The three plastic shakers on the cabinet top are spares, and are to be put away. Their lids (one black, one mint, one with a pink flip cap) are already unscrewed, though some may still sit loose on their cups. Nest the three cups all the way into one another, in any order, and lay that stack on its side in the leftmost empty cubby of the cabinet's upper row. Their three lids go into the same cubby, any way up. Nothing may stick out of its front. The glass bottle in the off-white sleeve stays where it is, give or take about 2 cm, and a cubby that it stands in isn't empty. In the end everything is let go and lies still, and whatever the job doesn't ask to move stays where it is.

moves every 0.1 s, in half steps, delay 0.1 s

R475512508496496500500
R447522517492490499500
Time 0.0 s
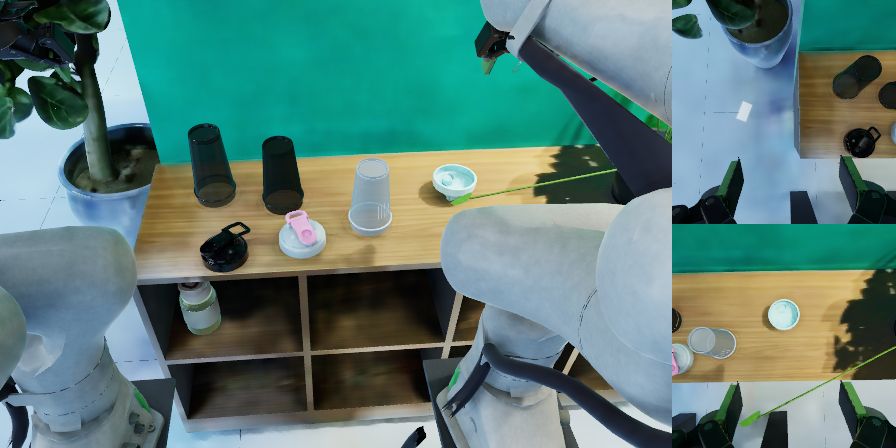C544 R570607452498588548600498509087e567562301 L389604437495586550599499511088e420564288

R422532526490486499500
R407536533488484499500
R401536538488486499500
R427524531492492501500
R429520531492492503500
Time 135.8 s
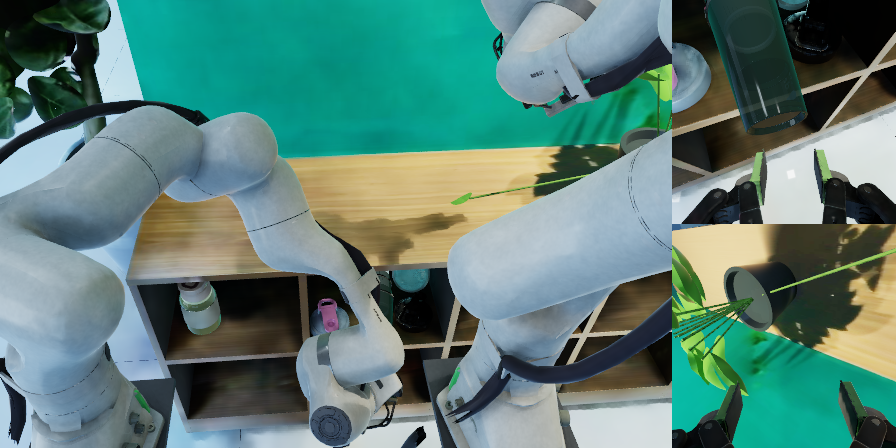C544 R609632471560574530422562503087e584541341 L524767415529566569595488471035e454627418

L498500500500500500490
hold
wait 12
L500498516
L499498536
L501498554
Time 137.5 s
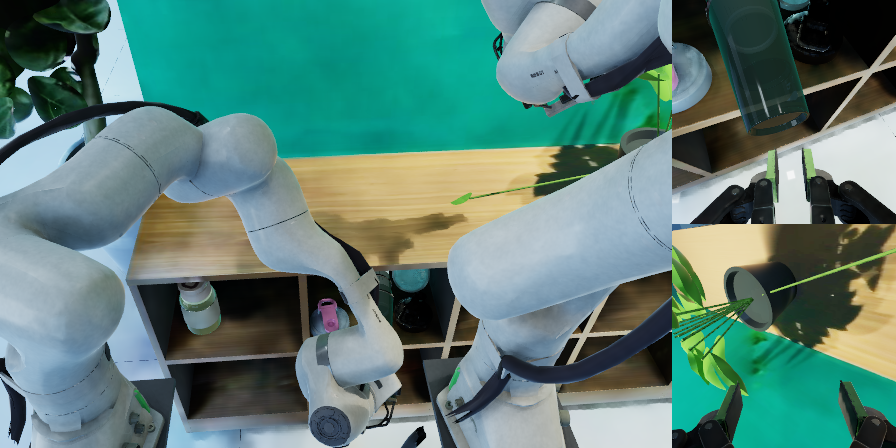C544 R609632471560574530422562503087e584541341 L523767415529565570595488471025e453627419

L502500566
L503500572
L503500574498504504500
L505496574499506506500
L507492576501506506500
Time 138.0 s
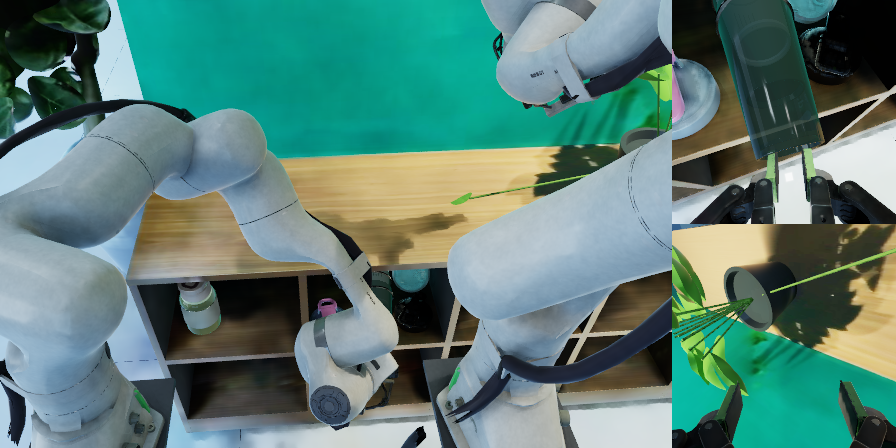C544 R609632471560574530422562503087e584541341 L522768426528566570596486474025e449627421

L509490577502508504500
L509490577502508504500
L507492576502508504500
L507492574500506504500
L508492566500506504500
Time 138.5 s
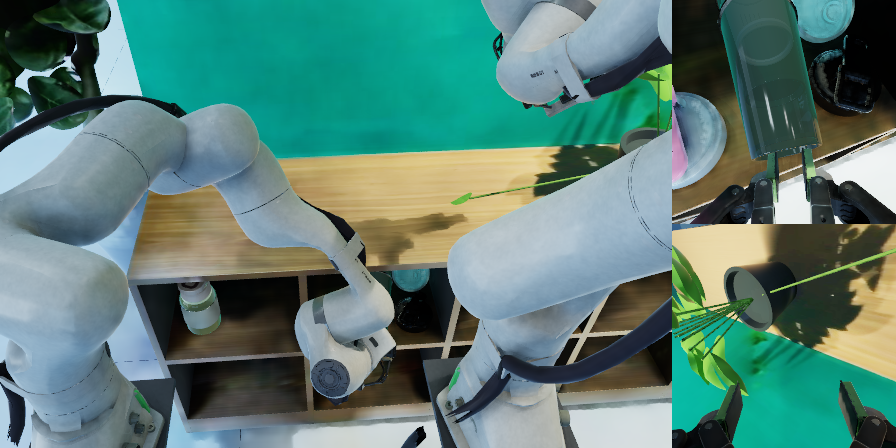C544 R609632471560574530422562503087e584541341 L522768439528566570596486474025e445626423

L509490557500506504500e508478497
L510490539502508504500e514480497
L510488525502508504500
L513488515502508504500
L515488511502508504500
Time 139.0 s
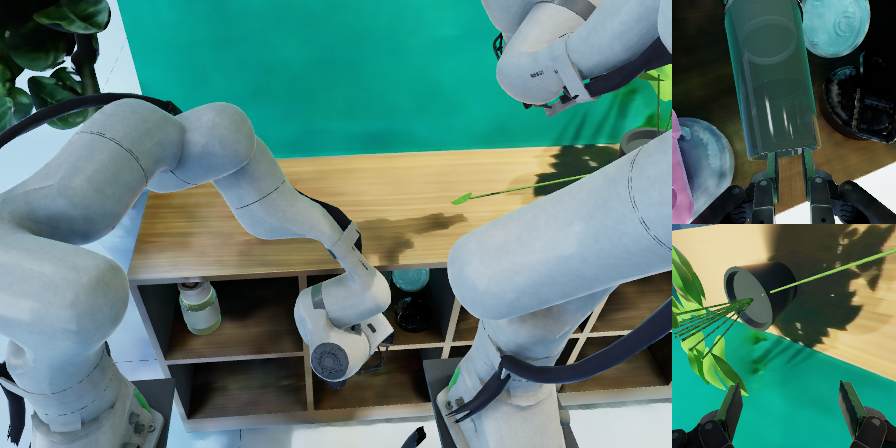C544 R609632471560574530422562503087e584541341 L521769445528566570596487475025e444625423

L511478491502508504500
L507470471502508504500
L501460446502506504500
L491450425502504504500
L488454435
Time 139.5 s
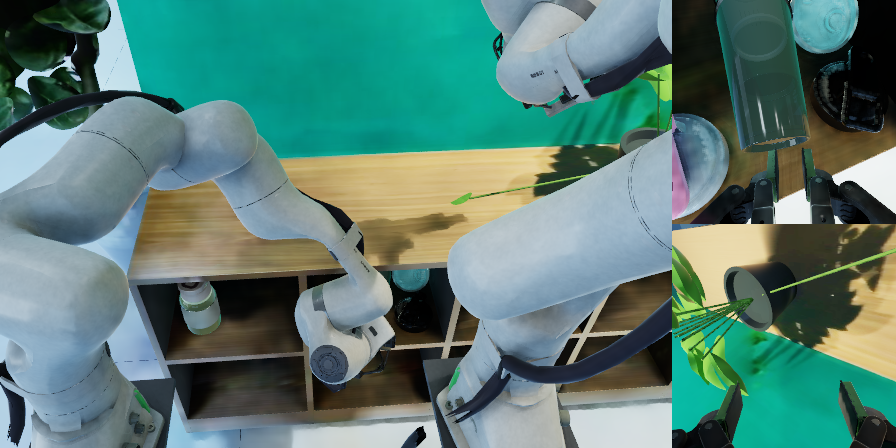C544 R609632471560574530422562503087e584541341 L523767441529566569595487472025e445624423

L483452429e504458500
L479452432e500462502
L478454434
L475464452
L474468462498494502540
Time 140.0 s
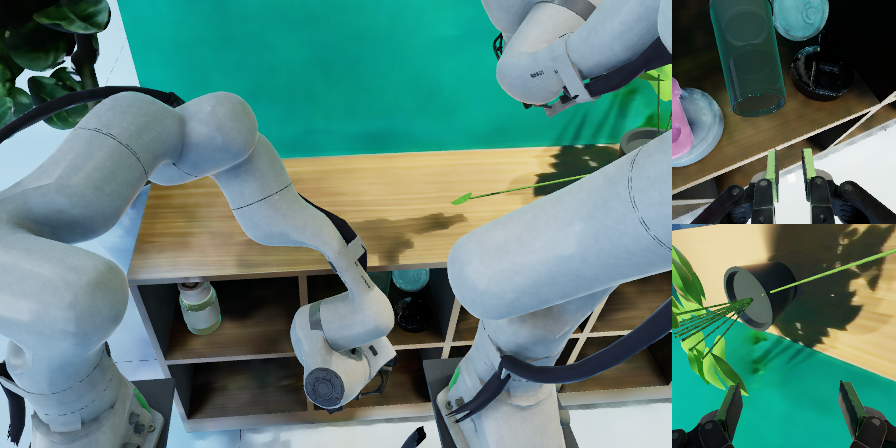C544 R609632471560574530422562503087e584541341 L522762428531565569594488469025e446621423

L475470470498494502540
L477470472498492502540e492478505
L479470474498492502540e490480505
L480474478498492502536
L478478480498492502523
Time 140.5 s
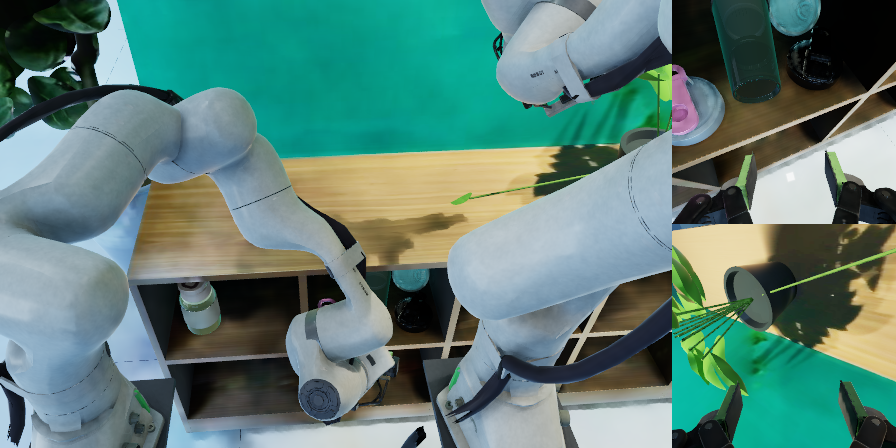C544 R609632471560574530422562503087e584541341 L521758421532565569594487468078e446620423

L478482482498494504510
L480482482498494504500
L480482482498494502500
L483484488498492502500
L483484494498492502500
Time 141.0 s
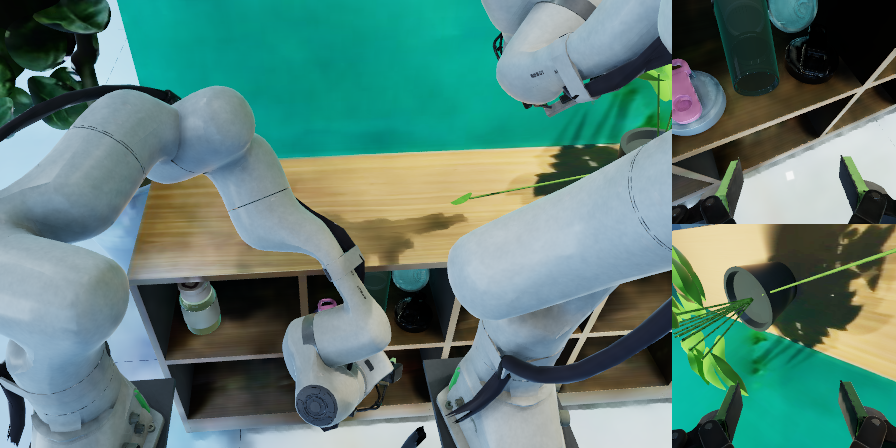C544 R609632471560574530422562503087e584541341 L520757418532565569594487468088e445620423

L484486500498492502500
L484488502498492504500
L484488502498492504500
L484488502498492502500
L488486501
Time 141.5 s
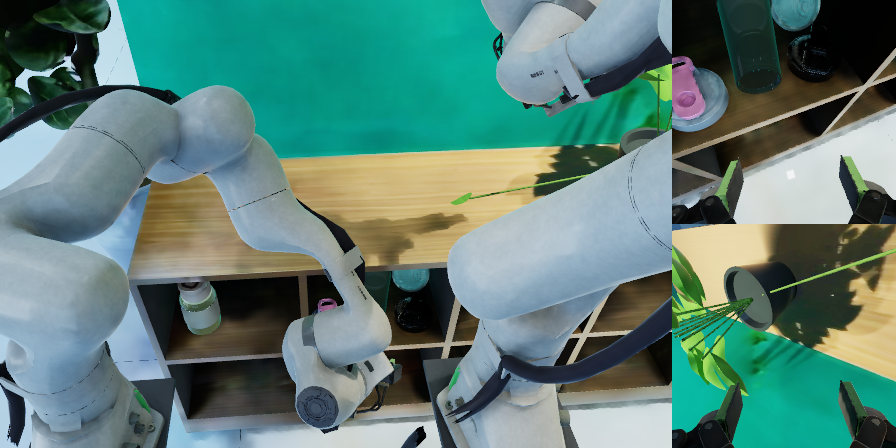C544 R609632471560574530422562503087e584541341 L519757417530566569595488470088e446619423

L492488501
L494492501
L498496500
hold
hold
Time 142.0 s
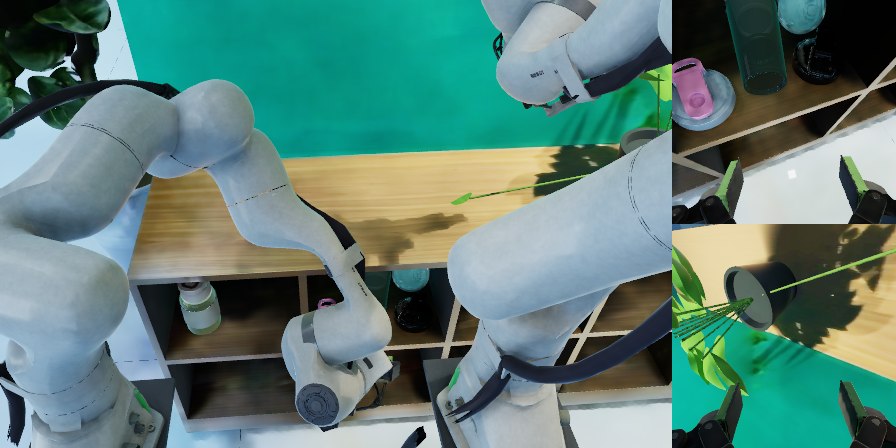C544 R609632471560574530422562503087e584541341 L518755417529566569595488472088e446617423

L502504500
L502504500
L502504500
L502504500
L502504500
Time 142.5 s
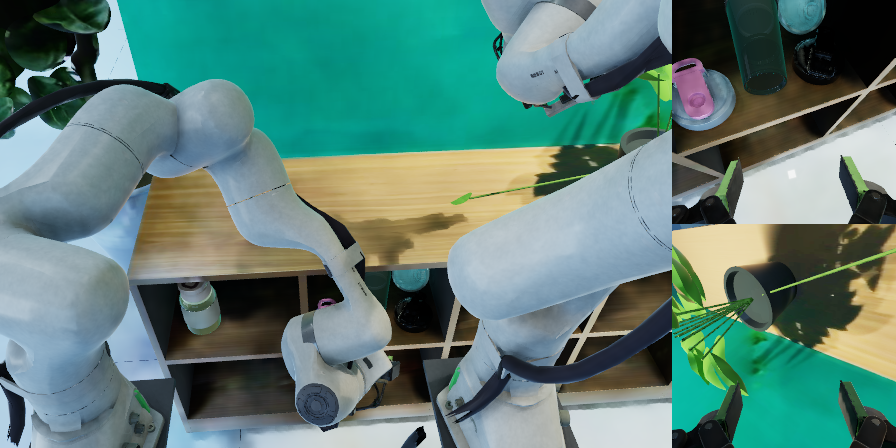C544 R609632471560574530422562503087e584541341 L518755417529566569595488472088e446617423

L502504500
L502504500
L502504500
L502504500
L502504500
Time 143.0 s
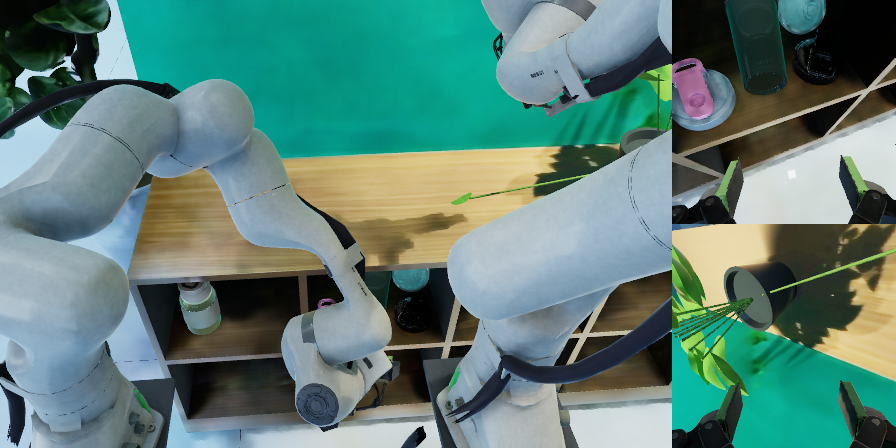C544 R609632471560574530422562503087e584541341 L518755417529566569595488472088e446617423

L502504500
L502504500
L502504500
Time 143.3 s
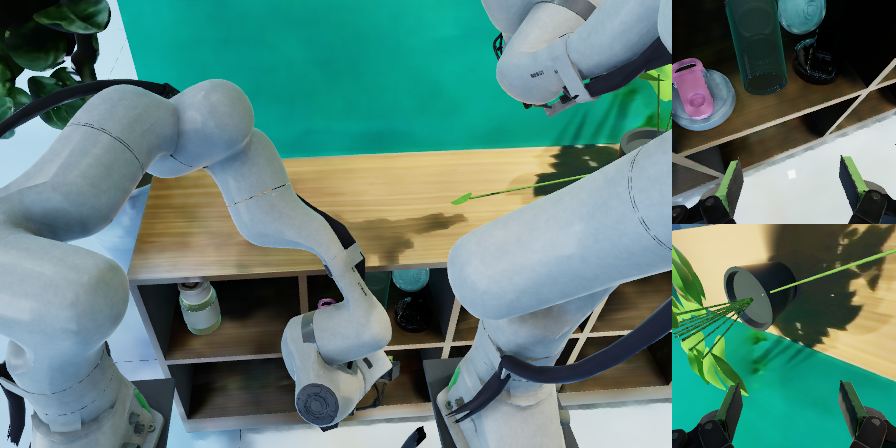C544 R609632471560574530422562503087e584541341 L518755417529566569595488472088e446617423

L502504500
L502504500
L502504500
L502504500
done
